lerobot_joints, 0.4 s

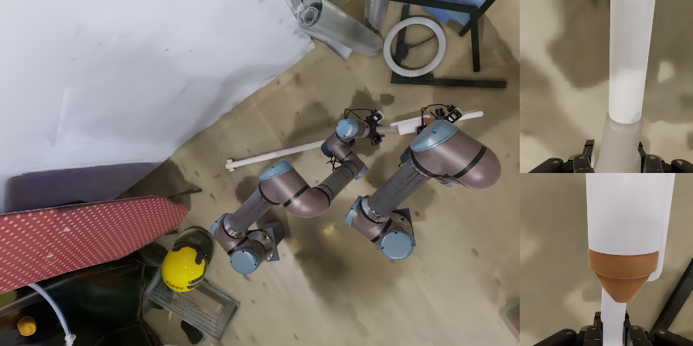R joints 42 -36 131 -209 -97 41, 409 -609 118, 17 -38 -91, 98 3 18, 20. L joints 30 -24 84 -172 -110 25, 421 -343 100, -12 -48 -87, 99 1 -14, 43. Camera 393 -252 1745, -3 31 -95, -20 -93 -30
{"right_j1.pos": 41.5, "right_j2.pos": -35.7, "right_j3.pos": 131.4, "right_j4.pos": -209.3, "right_j5.pos": -96.5, "right_j6.pos": 41.1, "right_grip.pos": 23, "left_j1.pos": 30.1, "left_j2.pos": -23.9, "left_j3.pos": 84.3, "left_j4.pos": -172.0, "left_j5.pos": -109.7, "left_j6.pos": 24.5, "left_grip.pos": 49}

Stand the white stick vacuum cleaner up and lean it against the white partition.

{"right_j1.pos": 43.1, "right_j2.pos": -40.6, "right_j3.pos": 132.6, "right_j4.pos": -207.8, "right_j5.pos": -96.9, "right_j6.pos": 41.8, "right_grip.pos": 1, "left_j1.pos": 30.7, "left_j2.pos": -27.0, "left_j3.pos": 86.4, "left_j4.pos": -173.7, "left_j5.pos": -108.7, "left_j6.pos": 24.2, "left_grip.pos": 4}
